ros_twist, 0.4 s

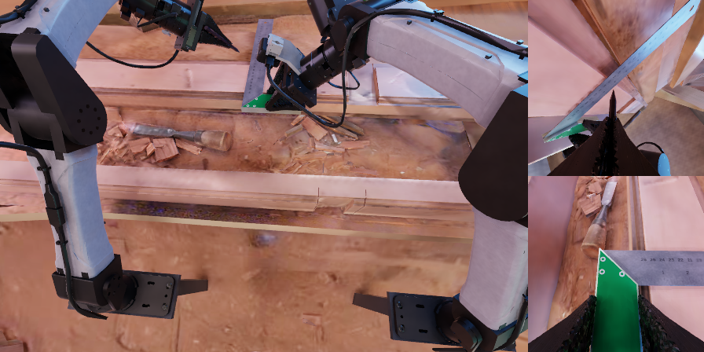R 390 40 122, -8 72 -69, 99 -2 -13, 40. L 500 145 159, 11 -76 -64, 78 -34 53, 6. Camera 46 12 569, 36 7 -93, 8 -100 -4

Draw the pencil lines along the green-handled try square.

right_twist: {linear: {x: 0.000, y: 0.000, z: 0.000}, angular: {x: 0.00, y: 0.00, z: 0.00}}
right_gripper: {position: 0.000}
left_twist: {linear: {x: 0.007, y: 0.000, z: -0.024}, angular: {x: 0.01, y: -0.01, z: 0.00}}
left_gripper: {position: 0.000}
